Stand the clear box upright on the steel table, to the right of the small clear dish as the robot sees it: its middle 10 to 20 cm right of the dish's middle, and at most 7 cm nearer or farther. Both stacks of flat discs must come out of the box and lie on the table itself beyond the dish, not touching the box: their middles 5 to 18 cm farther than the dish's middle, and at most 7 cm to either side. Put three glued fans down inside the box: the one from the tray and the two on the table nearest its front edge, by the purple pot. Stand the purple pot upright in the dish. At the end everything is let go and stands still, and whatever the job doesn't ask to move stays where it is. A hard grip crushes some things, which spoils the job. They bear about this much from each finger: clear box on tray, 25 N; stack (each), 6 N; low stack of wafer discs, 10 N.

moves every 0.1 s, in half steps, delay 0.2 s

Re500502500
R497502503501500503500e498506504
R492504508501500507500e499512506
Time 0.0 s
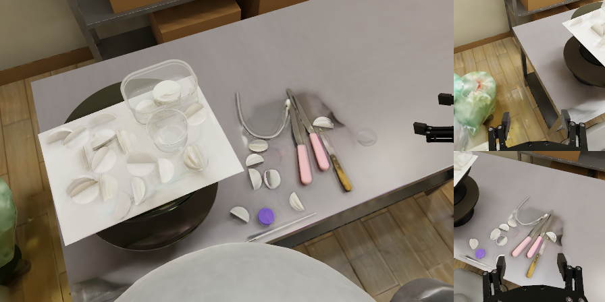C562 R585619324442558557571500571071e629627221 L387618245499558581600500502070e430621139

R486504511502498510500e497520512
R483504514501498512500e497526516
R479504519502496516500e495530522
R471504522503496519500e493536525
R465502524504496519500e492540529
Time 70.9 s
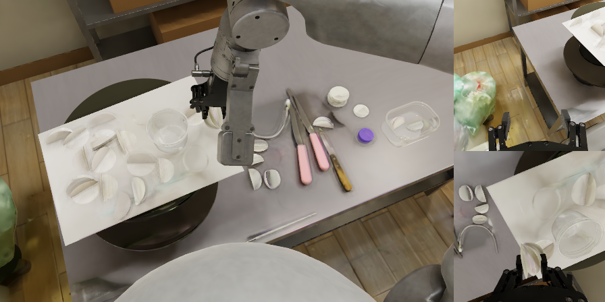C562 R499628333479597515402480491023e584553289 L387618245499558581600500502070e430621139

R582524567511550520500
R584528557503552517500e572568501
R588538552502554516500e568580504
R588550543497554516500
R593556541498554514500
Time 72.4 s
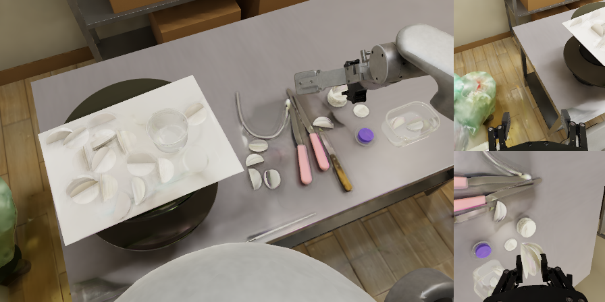C562 R575664369502589546492454589023e627600279 L387618245499558581600500502070e430621139

R600556501480554511500
R604558498481554509500
R607560495481552509500
R611562492483552510500
R613560491483552510500
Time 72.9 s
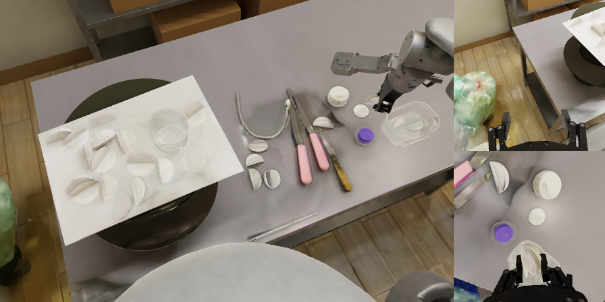C562 R598677369509595529535470589023e627601280 L387618245499558581600500502070e430621139

R601554490483546508500
R586548492485540504500
R561534496488528503500e486510522
R543524497493518501500e490514517
R521520492495508502500
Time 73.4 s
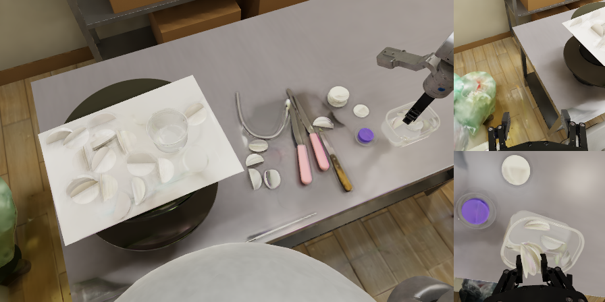C562 R622689368509599511570486570023e624601284 L387618245499558581600500502070e430621139

R511508494
hold
hold
hold
R498502499500510500500
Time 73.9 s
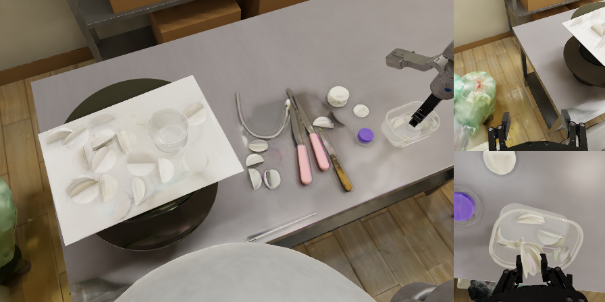C562 R626692367508599508574488566023e623602286 L387618245499558581600500502070e430621139

R499502497500520500500
R500504496500528500500
R500506496500532500500
R499512493500526500500
R499518493500520500500
R500536496498510499500
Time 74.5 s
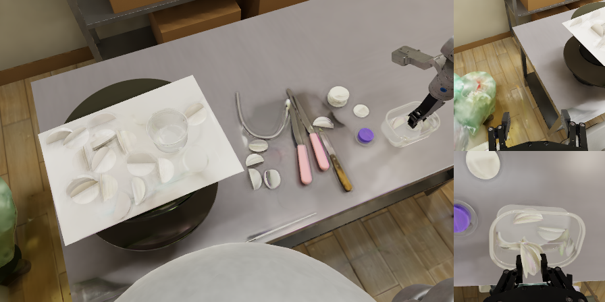C562 R626693366510599506586488549023e622603286 L387618245499558581600500502070e430621139

R502550496
R501552498
R502550496
R501538498
R499528497
